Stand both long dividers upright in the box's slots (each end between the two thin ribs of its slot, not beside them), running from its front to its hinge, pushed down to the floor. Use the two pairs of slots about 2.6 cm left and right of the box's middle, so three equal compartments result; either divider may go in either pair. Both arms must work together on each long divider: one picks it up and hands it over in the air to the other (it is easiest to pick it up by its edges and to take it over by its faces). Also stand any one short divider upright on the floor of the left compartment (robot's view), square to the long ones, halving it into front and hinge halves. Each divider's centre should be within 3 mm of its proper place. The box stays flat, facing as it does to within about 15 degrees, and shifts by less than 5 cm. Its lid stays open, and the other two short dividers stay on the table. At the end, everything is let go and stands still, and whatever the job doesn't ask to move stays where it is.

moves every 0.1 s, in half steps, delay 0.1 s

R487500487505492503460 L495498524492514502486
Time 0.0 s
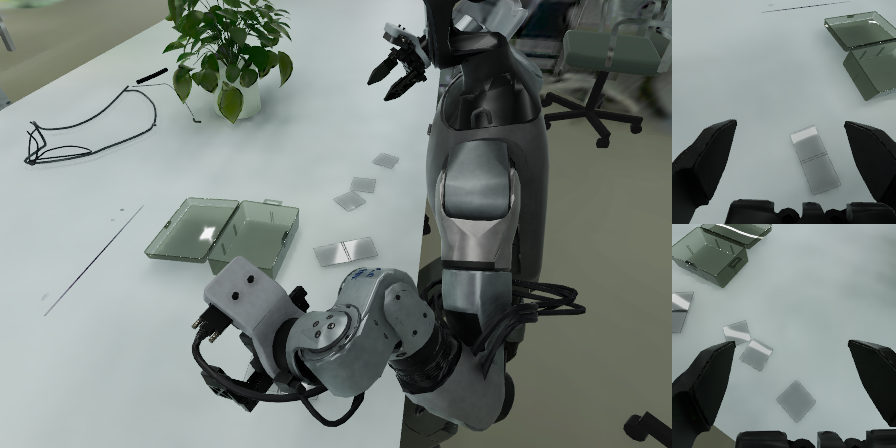C541 R517597463423558472471508595082e582580444 L472603317434558547552490585082e530598305

R472498474510484508460 L488496546484528503486
R463498461515476511460 L485496563479540507492
R462498459517476511472e499490504 L488500566479542505500
R464498459516476509485e501486506 L494504567479542505500e475476489
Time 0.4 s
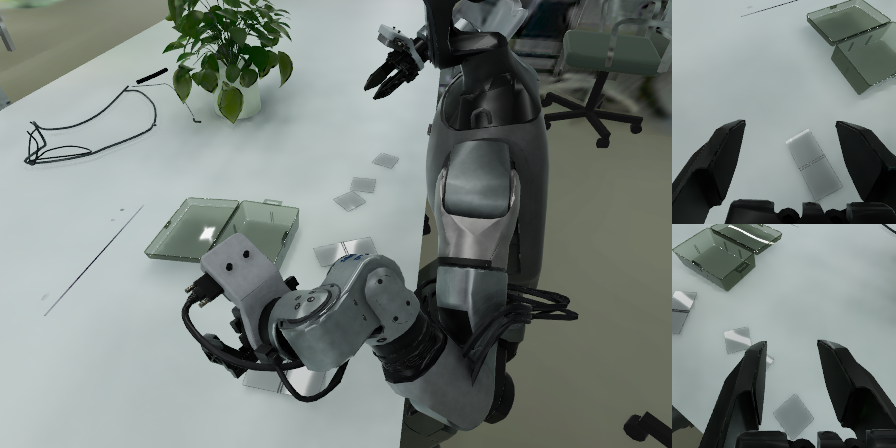C541 R513597458423556469462500593030e581581444 L470602325441561553565498576068e526596305

R463496455513474512500 L496504566477542505500e475472489
R461494455513474513500 L503508569479542505500
R463496455515474511500 L505510569481542506500
R468498456516474509500 L510514565479542505500
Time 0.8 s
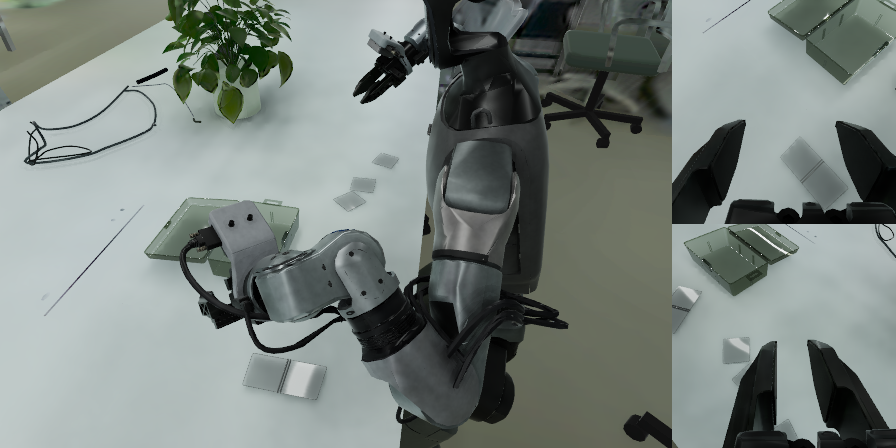C541 R507596451425554462450490586021e580580445 L468603336453567557582509557068e521592303

R471500459516474509500 L512514563479542505500
R471500459517476511500e490492510 L516518562479542505500
R472500459517476511500e488492511 L518520562479542505500
R472498457517474511500 L521522559479542507500
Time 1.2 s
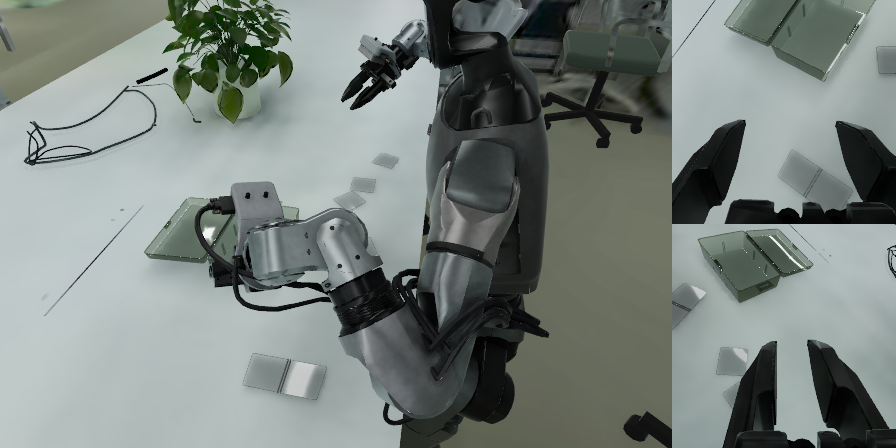C541 R502597445427553457439479577021e578581447 L469605347466573559593517533068e516590304

R474496457515474511500 L523524558479540507500
R475498460517476511500 L527528558479540505500e463474510
R477500460517476511500 L527528556477540505500e458472515
R479498460515476511500 L534532552478542503500
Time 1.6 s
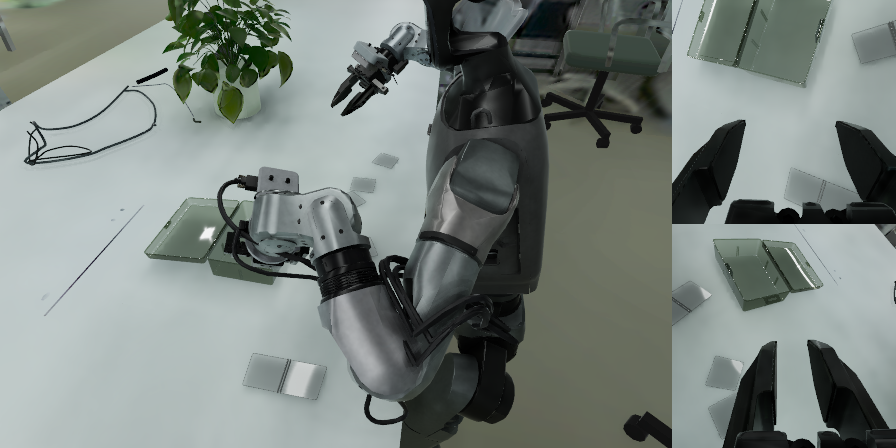C541 R498596437430553451431468565021e575580448 L472608358477580555597524506068e509586306

R481498459517474511500 L534534554478542503500
R481498459517476511500 L534532552479540505500
R481500459517476511500 L531532548477538507500
R483500459515476511500 L532536544477538507500
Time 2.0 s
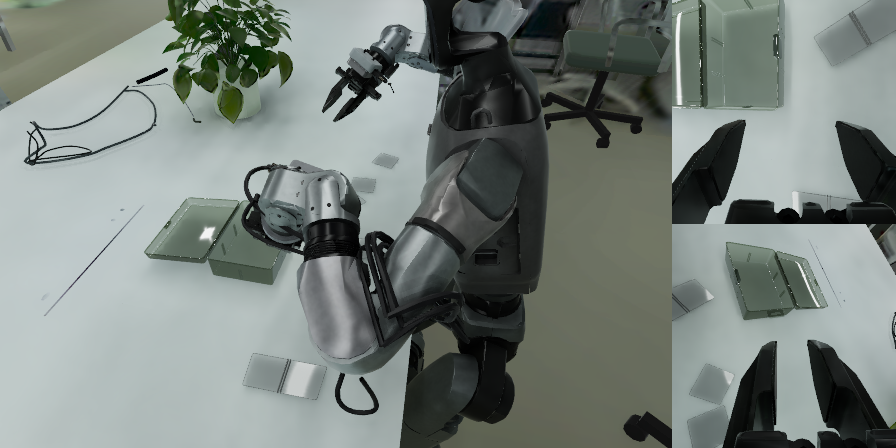C541 R495596431434553446425458551021e571580450 L478613369490586549594524477068e501583312

R483500461515474511500 L530534543477538507500
R485500460517474511500 L529534541477538507500
R487500462517476511500 L529532539477538507500
R487500462516476509500 L529532537477538507500
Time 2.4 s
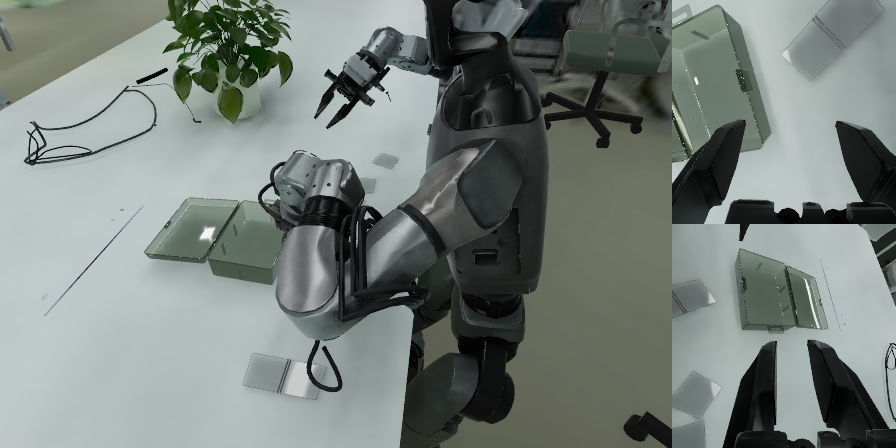C541 R492596424439553442422449535021e567580452 L485619378498592539584522451068e494582322

R489500459517476511500 L527530537477538507500
R489500461517476511500 L524528536479538509500
R492500463515476511500 L522526534479538509500
R490498463515474511500 L519522531479540509500
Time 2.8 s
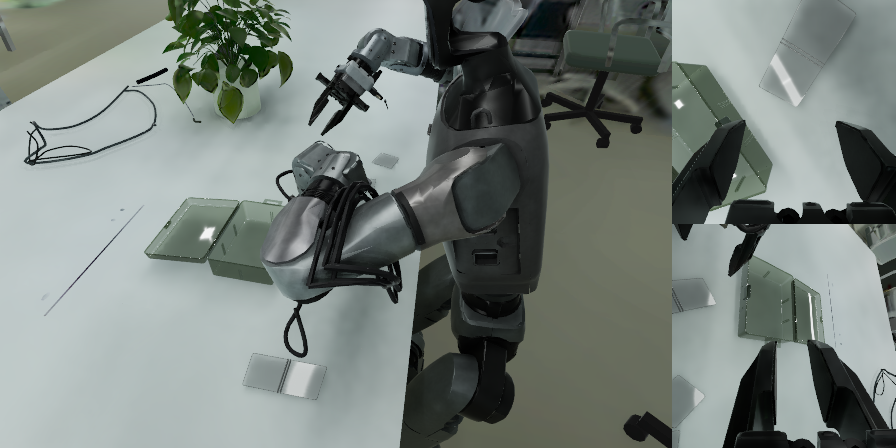C541 R491596418444555439421441519021e562580453 L491624386504597526569516430068e489581333

R492500465514476509500 L516518527482538510500
R495502477511484506500 L506510519488526509500
R498504480510488506500 L504508518490522508500
R496500480510486506500 L502504518489524506500
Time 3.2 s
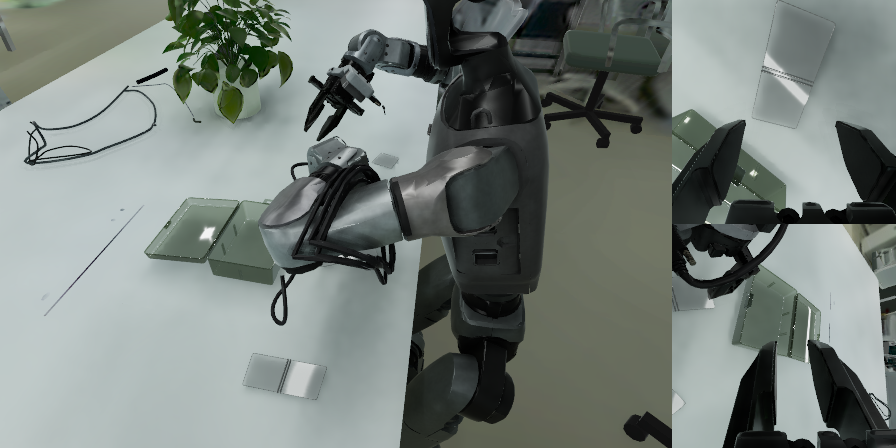C541 R490597413449557436423437505021e558580454 L495628390506599514553509416068e488579342

R495496479510484508500 L502502520492524508500
R497498484507488505500 L499498515495516507500
R498502490507492503500 L497498513495514507500
R497500488507492505500 L497496513495514505500
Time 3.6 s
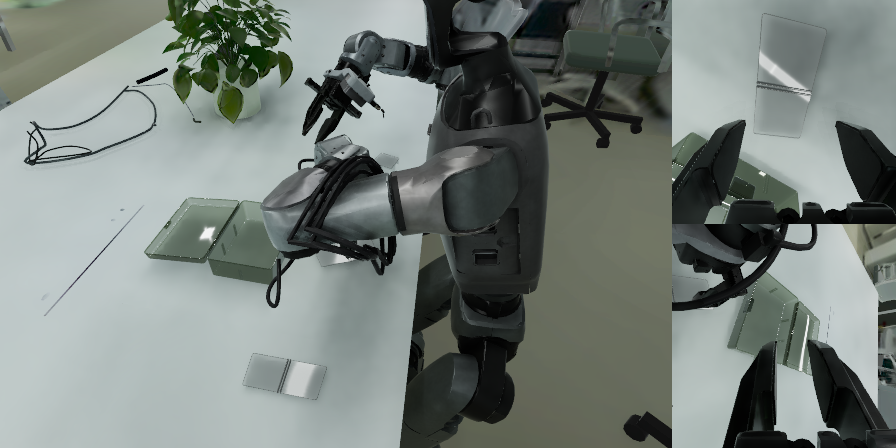C541 R489597410452558435425434497021e555580454 L497630392506600507542504409068e488578347

R497498486507492505500 L497496515495518507500
R497498484507490505500 L497496515495518507500
R498498484507490505500 L497496515495518507500
R500498490505492505500 L495494513497512505500
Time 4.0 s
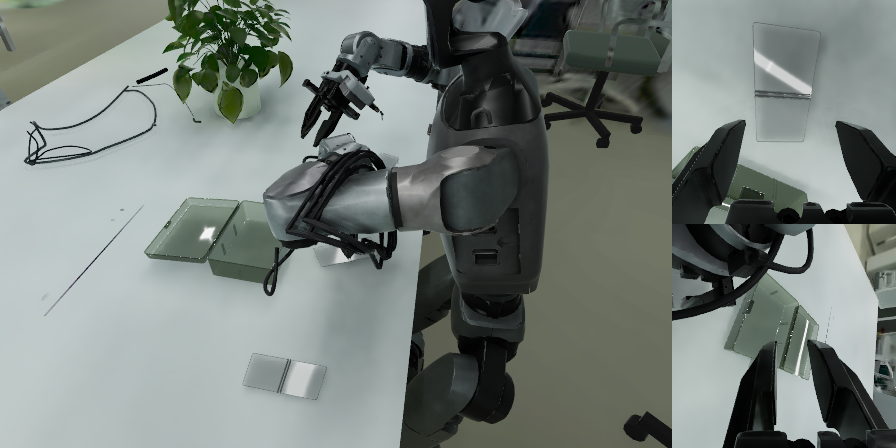C541 R489597408453560435427433491021e553579454 L499631393505600502533500406068e488577350

R501498494503496503500 L492492510501506504500e499480513
R499496494 L492490510e498480509
R499496496 L495490507
R497496497 L498492509
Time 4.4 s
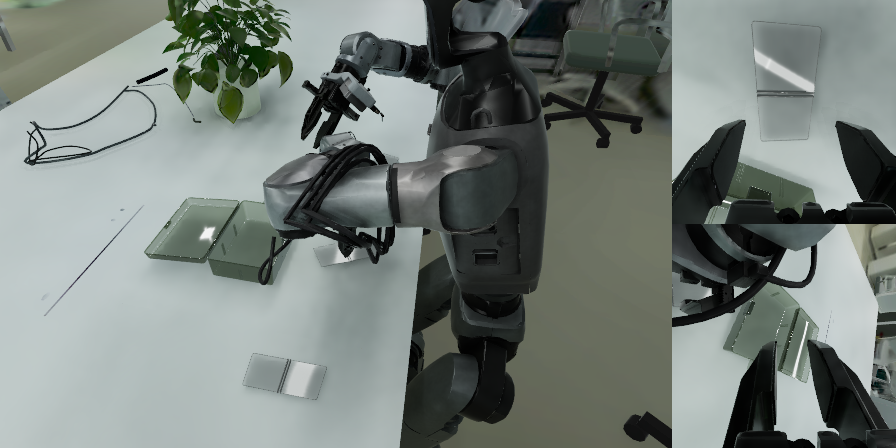C541 R489597408454560435428432488021e553579454 L498631394504600500530499405068e488576352

R498496498 L496490509
L496492509
L497494507
L499496504
